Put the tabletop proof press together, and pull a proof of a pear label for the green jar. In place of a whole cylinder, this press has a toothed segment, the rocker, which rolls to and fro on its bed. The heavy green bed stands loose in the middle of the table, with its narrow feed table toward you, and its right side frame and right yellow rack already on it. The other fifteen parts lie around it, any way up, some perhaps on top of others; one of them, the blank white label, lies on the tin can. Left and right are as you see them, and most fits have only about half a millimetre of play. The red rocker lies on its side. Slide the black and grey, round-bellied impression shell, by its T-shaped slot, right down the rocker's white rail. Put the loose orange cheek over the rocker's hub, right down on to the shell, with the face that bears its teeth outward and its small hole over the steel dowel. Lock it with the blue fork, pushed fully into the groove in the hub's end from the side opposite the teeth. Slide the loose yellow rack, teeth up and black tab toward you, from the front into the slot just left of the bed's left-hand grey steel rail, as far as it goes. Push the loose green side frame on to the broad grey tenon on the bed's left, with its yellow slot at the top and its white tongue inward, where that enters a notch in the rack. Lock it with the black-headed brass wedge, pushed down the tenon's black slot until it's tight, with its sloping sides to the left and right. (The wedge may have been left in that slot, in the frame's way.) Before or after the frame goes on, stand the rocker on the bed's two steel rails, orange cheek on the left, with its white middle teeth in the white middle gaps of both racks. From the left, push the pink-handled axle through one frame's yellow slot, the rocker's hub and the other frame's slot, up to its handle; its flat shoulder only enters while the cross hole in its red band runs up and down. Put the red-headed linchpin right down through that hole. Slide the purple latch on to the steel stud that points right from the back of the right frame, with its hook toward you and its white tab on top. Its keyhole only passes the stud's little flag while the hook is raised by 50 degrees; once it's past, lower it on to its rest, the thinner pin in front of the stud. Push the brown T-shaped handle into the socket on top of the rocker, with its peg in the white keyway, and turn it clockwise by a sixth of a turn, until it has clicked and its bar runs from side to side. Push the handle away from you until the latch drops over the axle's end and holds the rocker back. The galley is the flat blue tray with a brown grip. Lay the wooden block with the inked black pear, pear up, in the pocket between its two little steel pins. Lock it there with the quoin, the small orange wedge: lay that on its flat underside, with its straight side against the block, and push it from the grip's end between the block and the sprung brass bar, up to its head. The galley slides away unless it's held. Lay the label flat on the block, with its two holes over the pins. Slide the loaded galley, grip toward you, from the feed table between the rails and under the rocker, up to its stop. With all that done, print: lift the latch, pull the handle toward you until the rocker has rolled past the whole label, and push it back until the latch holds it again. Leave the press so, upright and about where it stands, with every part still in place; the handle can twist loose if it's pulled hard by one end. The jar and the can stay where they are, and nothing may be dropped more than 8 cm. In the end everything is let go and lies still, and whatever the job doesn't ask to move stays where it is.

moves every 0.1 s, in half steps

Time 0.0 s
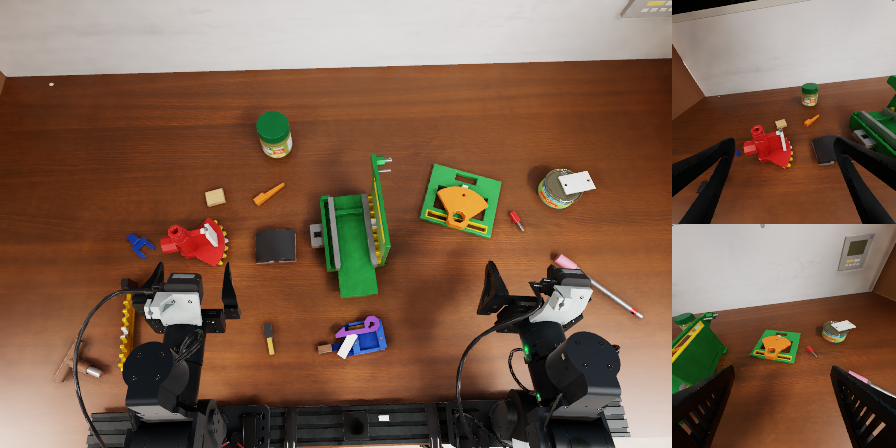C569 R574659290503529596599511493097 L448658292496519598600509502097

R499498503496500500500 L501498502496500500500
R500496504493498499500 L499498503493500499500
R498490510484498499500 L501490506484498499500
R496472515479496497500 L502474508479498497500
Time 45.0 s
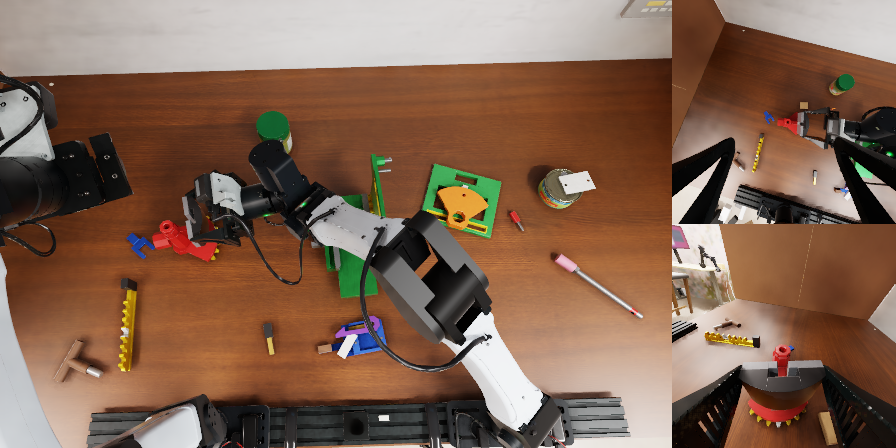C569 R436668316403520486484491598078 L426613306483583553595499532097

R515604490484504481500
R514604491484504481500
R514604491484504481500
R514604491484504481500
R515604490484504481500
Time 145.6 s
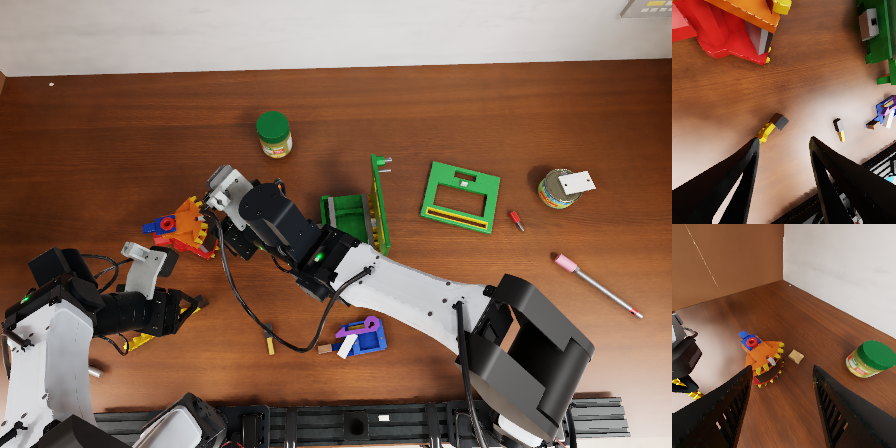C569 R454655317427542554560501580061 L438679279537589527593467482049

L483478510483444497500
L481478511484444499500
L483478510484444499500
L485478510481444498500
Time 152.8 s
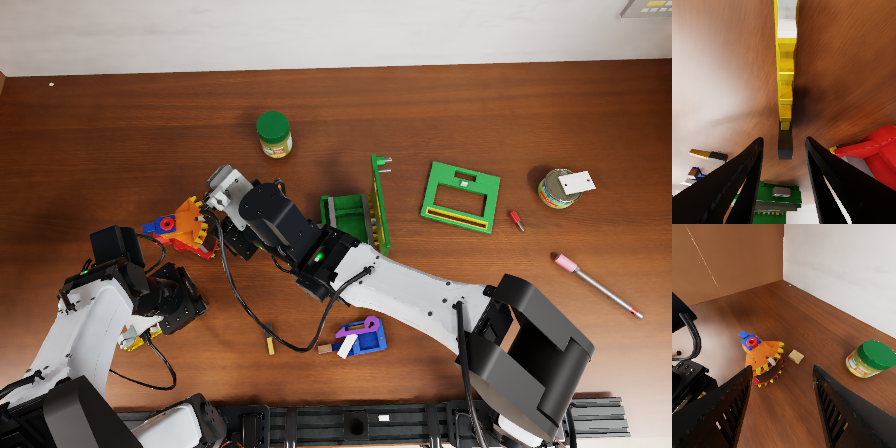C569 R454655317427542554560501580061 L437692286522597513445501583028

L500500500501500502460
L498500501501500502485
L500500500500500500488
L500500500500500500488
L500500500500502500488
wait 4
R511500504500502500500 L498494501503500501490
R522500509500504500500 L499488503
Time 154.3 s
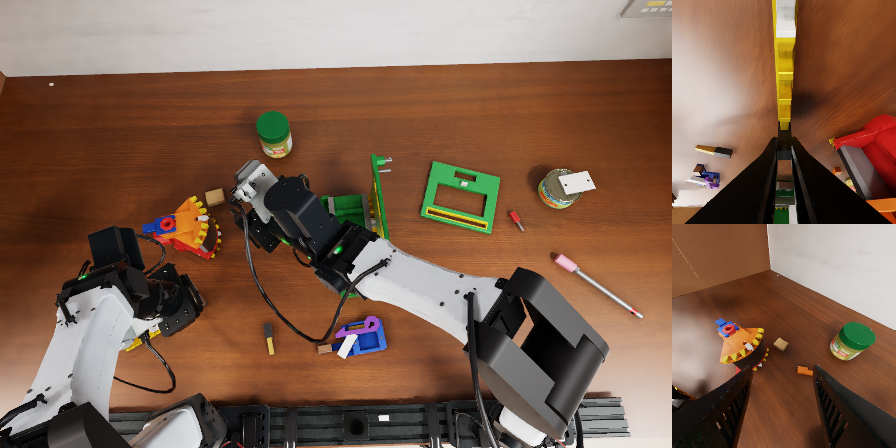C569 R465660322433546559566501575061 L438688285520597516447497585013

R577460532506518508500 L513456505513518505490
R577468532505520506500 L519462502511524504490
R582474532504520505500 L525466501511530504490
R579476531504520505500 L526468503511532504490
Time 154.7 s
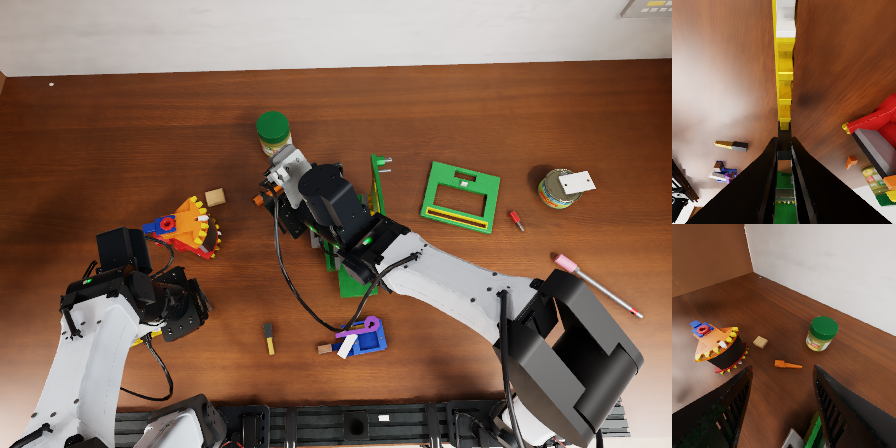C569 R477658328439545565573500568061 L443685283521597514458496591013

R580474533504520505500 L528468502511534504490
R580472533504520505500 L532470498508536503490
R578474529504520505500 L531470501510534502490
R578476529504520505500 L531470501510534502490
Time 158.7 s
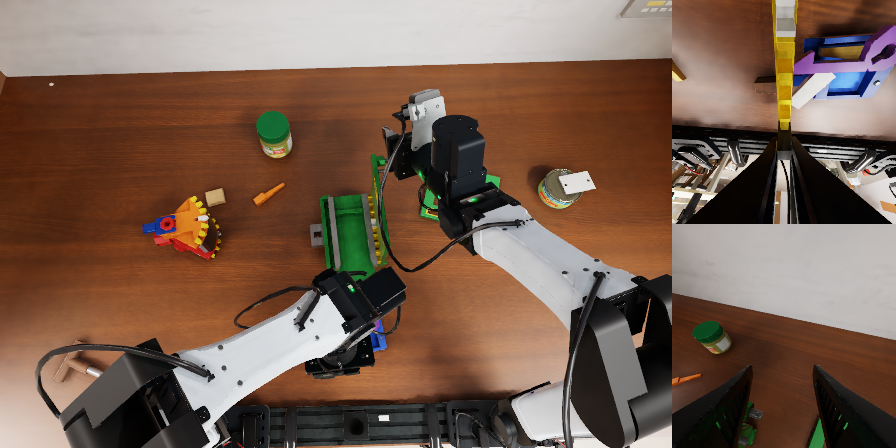C569 R530655353472542586595500530061 L503685252500596471599504513013

L520486519505502491490
L519486517505502491490
L520486519505500491490
L519486517506500493490
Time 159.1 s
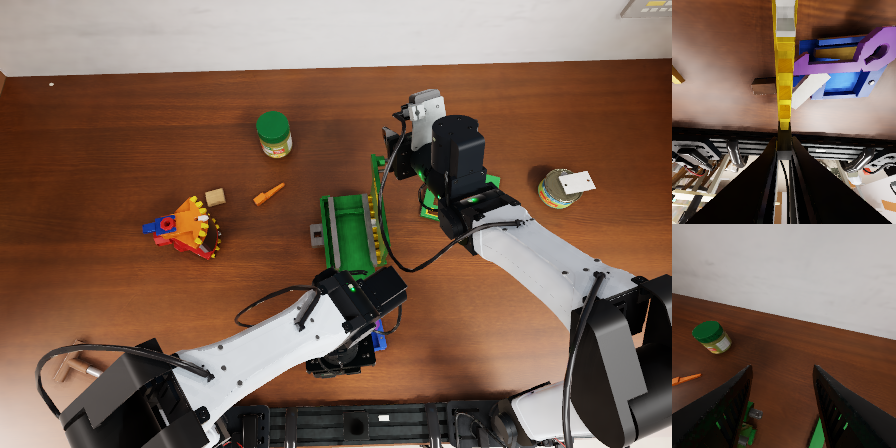C569 R530655353472542586595500530061 L504684252502596472599502512013

L516488515504500494490
L509492509
L503496505
hold
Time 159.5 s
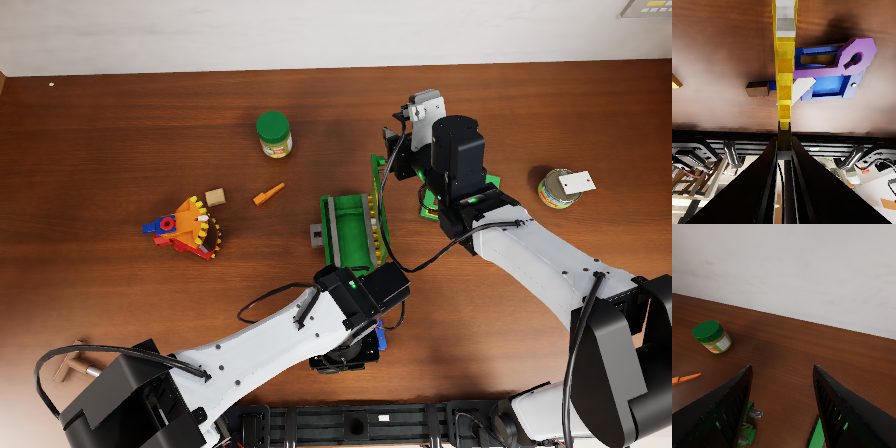C569 R530655353472542586595500530061 L506683254503596473599500512013

hold
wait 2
R501500493502496499500
R502500486503492496500
R502500466506482490500
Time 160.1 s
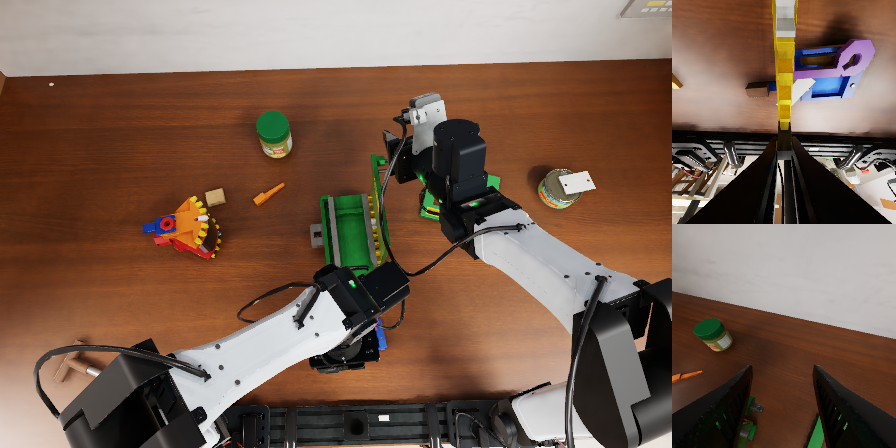C569 R531655351471542586595500532061 L506683254504596473599500512013

R505498454508474485500
R506496438511466477500
R505496427516460473500
R502498420517454470500
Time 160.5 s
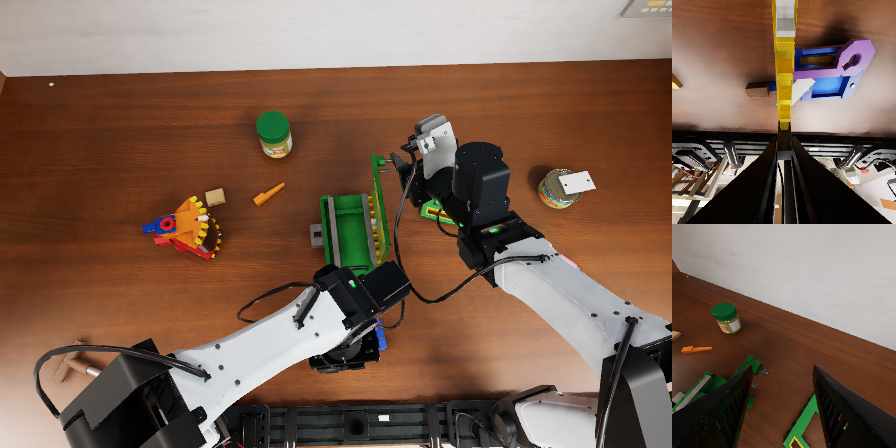C569 R533654340463541584589489545061 L506683254504596473599500512013

R501500418517450470500
R498504417519450469500
R499510414516448468500
R497526413516448468500
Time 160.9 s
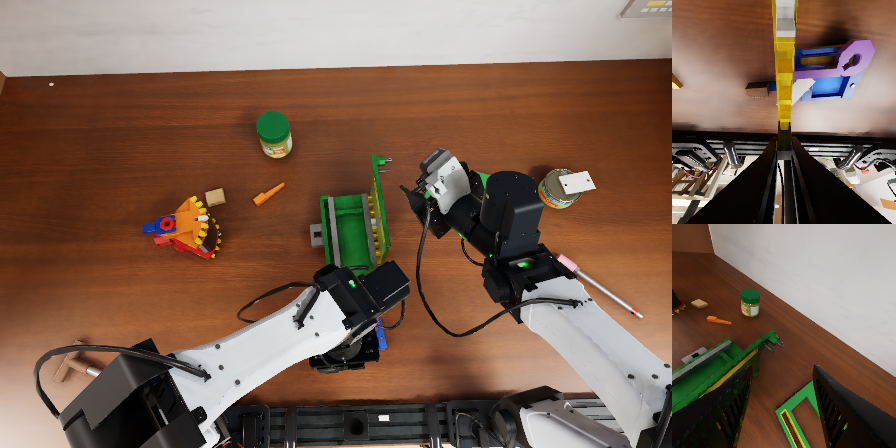C569 R535653327451539578574472561061 L506683254504596473599500512013

R497534415516450468500
R493532439511460477500
R495542443509462478500
R497552442509462478500
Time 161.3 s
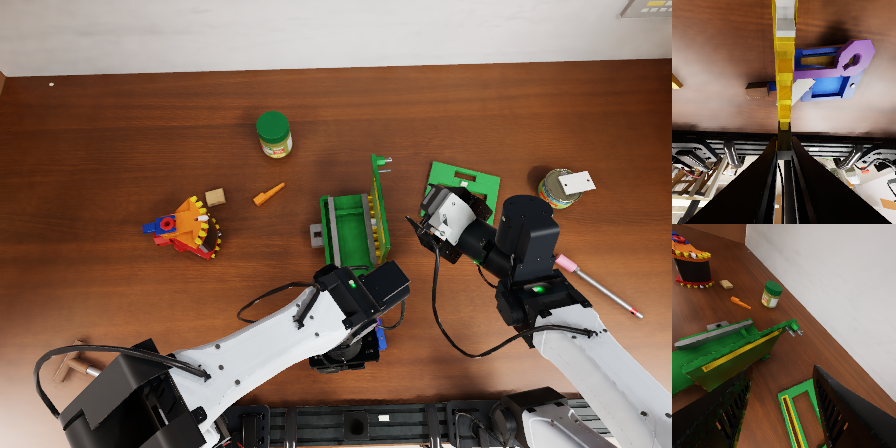C569 R536658317442541571558460571061 L506683254504596473599500512013

R499554441508466481500
R498556439508464481500
R499558436510462480500
R500556438511464481500
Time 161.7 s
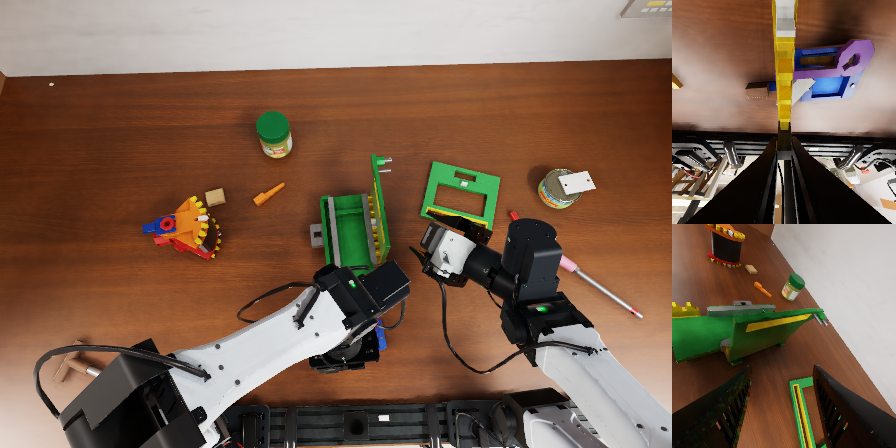C569 R537667308436544564542451576061 L506683254504596473599500512013

R498558435511462481500
R499556436511464481500
R498552439509464482500
R497534457507472488500
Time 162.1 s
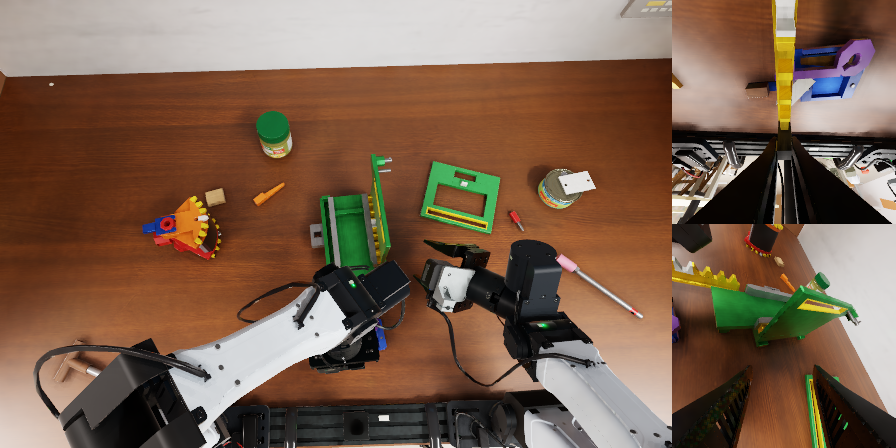C569 R538675299432548556526444579061 L506683254504596473599500512013

R496528464508476489500
R497526466507478492500
R496530464503480492500
R496526469501482493500
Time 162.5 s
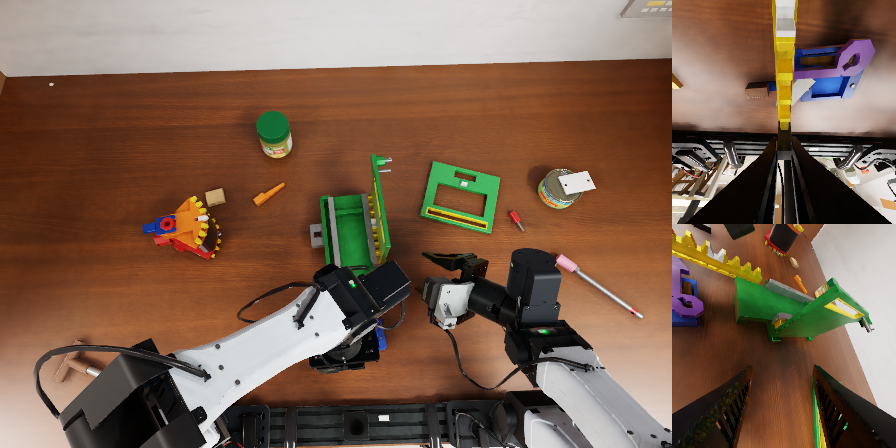C569 R538679295430549552516440578061 L506683254504596473599500512013

R496522473502484495500
R498518477501488497500
R498518477499488498500
R499518478499488498500
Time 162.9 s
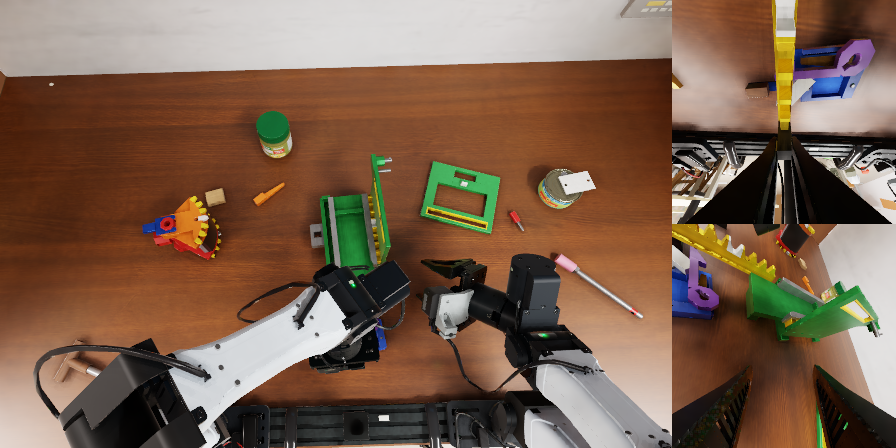C569 R539681292429550550511437577061 L506683254504596473599500512013

R498518477499488498500
R496518478497490499500
R496516482496492500500
R496510486496494500500
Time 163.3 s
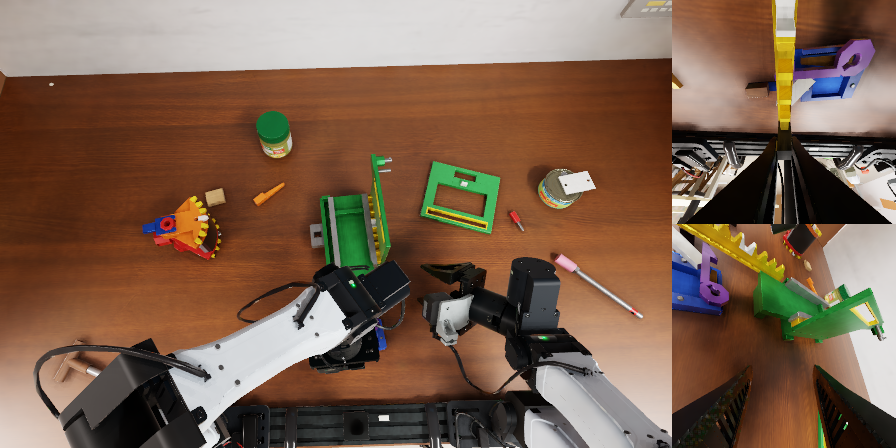C569 R539682291429550549507436576061 L506683254504596473599500512013

R497510488494494501500
R497508488495496503500
R496506491495496503500
R497506493495496503500
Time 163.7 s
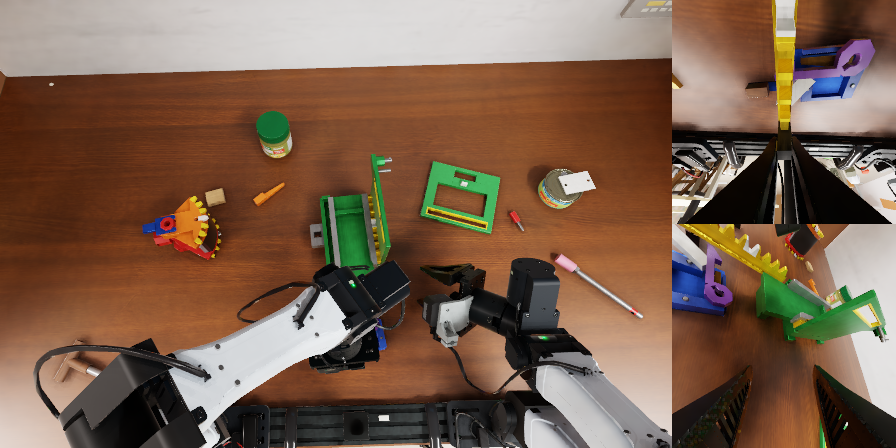C569 R538683290428551548506437577061 L506683254504596473599500512013

R497506495
hold
hold
hold
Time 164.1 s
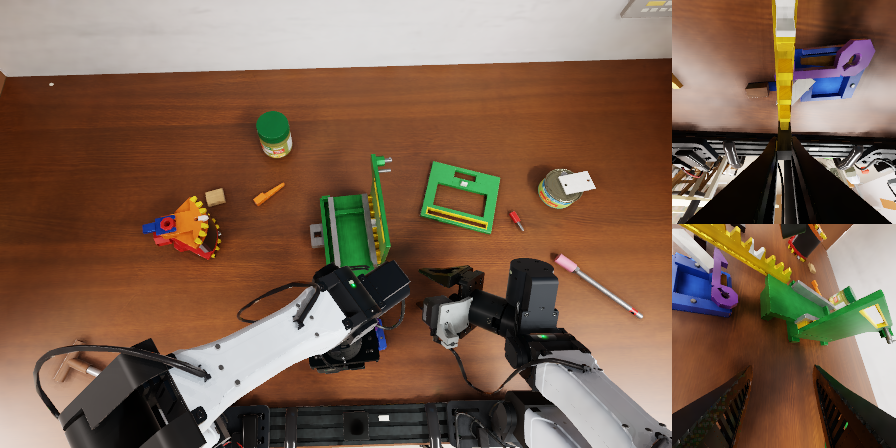C569 R538683289427551546506438578061 L506683254504596473599500512013

hold
L501500502
L500500504
L499498507
L499500507
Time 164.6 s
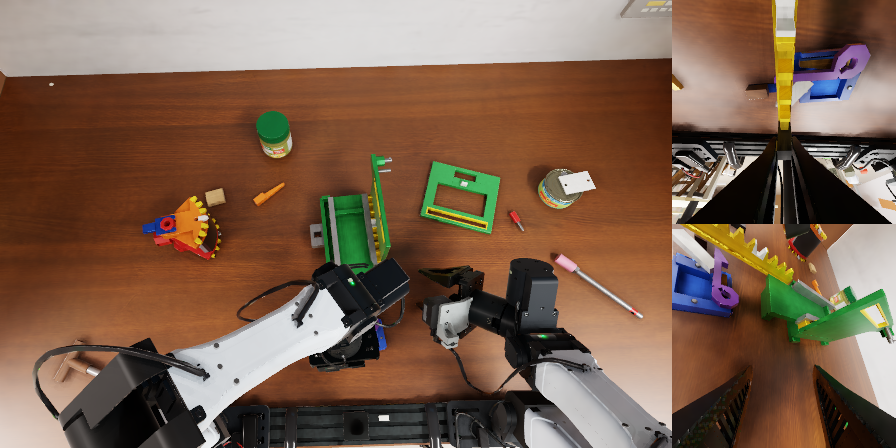C569 R538684289427551546506438578061 L506683255504596474599499513013

L500500504
hold
hold
hold
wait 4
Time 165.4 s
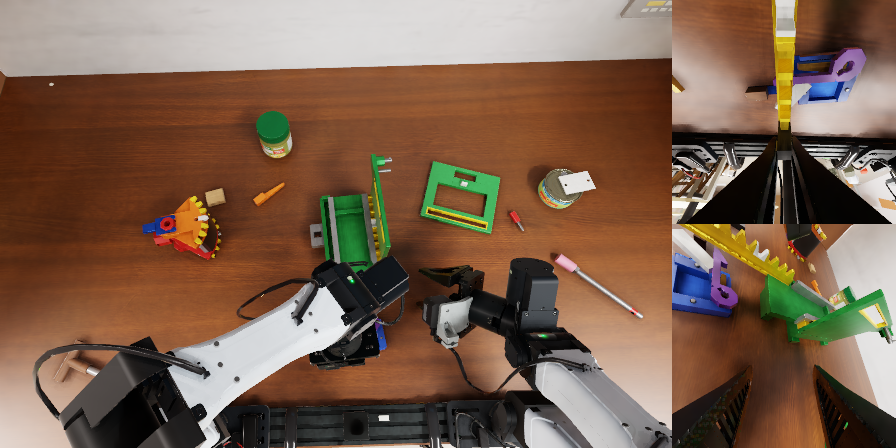C569 R538683289427551546506438578061 L506683255505596474599499512013

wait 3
L498500501
L497500504
L496500506
L497500508
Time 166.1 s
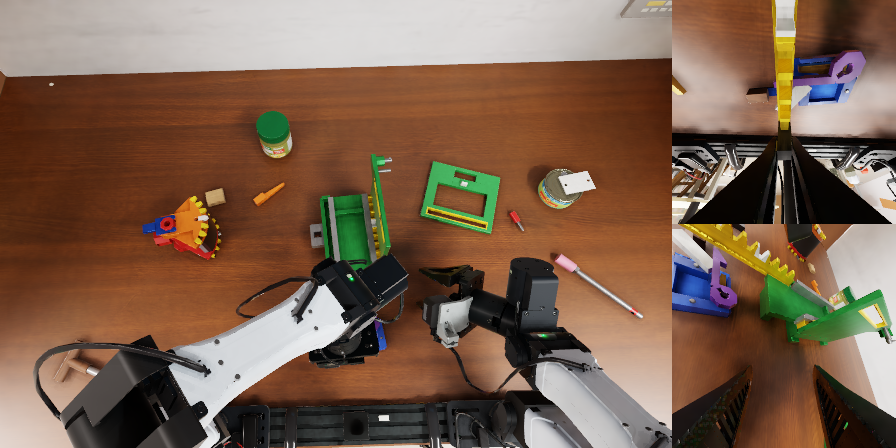C569 R538683289427551546506438578061 L506683256504596474599499512013

L498500510
L497500512
L497500512
L497500512
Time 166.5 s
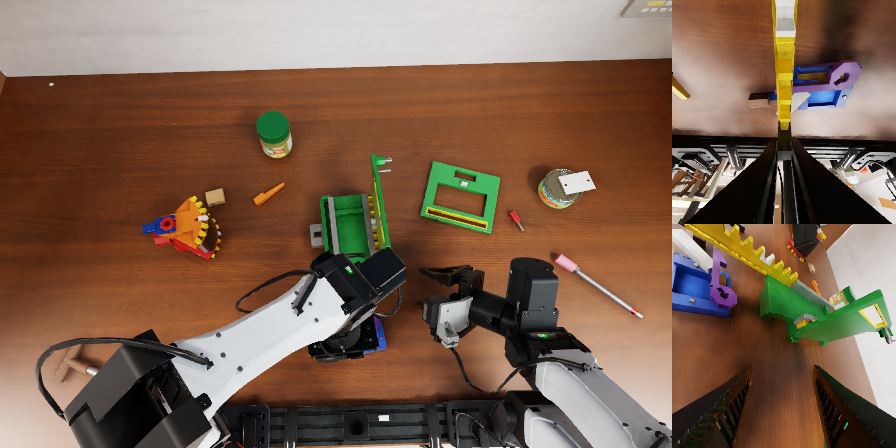C569 R538683289427551546506438578061 L506683258504596473599499512013

L498500510
L499500512
L499500507
L500502504
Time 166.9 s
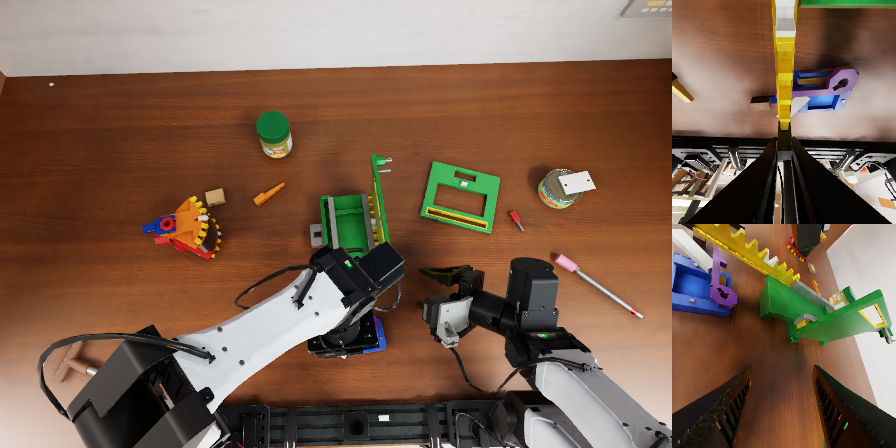C569 R538683289427551546506438578061 L505682259504596473599499512013

hold
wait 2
L502502504502500499508
L503502505
L501502511
